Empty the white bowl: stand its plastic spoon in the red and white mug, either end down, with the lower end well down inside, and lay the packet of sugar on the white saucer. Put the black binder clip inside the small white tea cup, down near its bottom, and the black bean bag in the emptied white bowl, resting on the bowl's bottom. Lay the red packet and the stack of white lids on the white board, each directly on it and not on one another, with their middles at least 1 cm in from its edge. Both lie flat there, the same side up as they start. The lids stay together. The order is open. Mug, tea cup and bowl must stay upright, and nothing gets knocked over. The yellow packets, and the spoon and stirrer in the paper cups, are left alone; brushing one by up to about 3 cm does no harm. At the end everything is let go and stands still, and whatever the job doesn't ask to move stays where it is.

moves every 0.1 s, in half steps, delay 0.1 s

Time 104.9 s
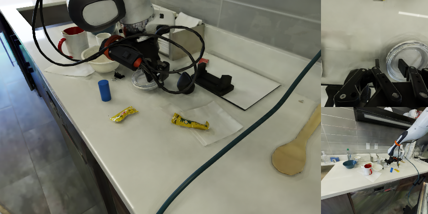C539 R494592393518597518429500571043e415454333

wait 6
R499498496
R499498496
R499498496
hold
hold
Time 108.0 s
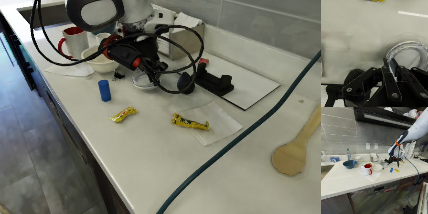C539 R494592393518597518430499571010e415453332

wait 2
R504466499
R506430500
R528392506
R542364515
R557378518502500507490
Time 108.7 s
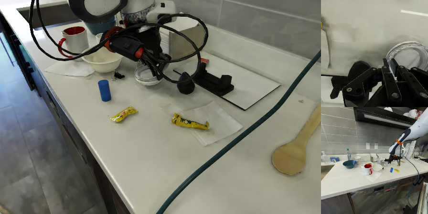C539 R498582394520596518429502571010e413451328

R572402519502502507490
R582428520
R567454515
R574472518494496500490
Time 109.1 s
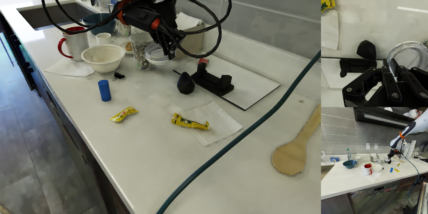C539 R507570396518596521431497572010e415449324

R583484523494496500490
R596488528494496500491
R584492525494496500491
R587496529494496500491
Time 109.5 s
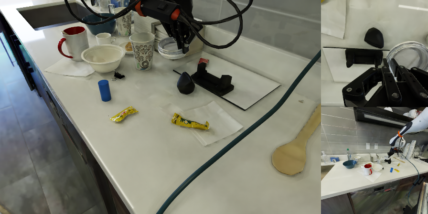C539 R519567398518596520431498572010e418452329

R590498534496496501491
R599498537496496501490
R584498532496496501490
R589500531496496501491e554556545
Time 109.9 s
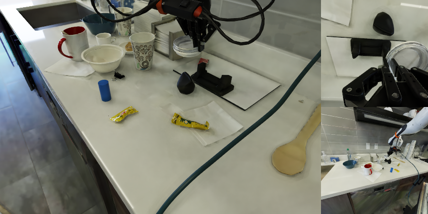C539 R528567400518596519431499572010e423457334

R592500534496496501490e560560540
R601500538497496501491
R584498532496496501491
R586508532496494501491
